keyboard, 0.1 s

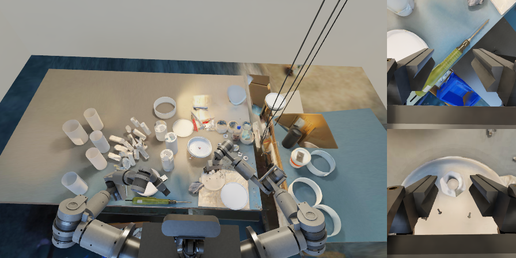R 159 1431 613, -2 99 14, 98 -1 20, 42. L -140 1249 429, 13 98 11, 68 -1 -74, 49. Camera 1463, 2 83 56, 100 -2 0

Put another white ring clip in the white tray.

R> d6 r10 w3 z5 L> z2
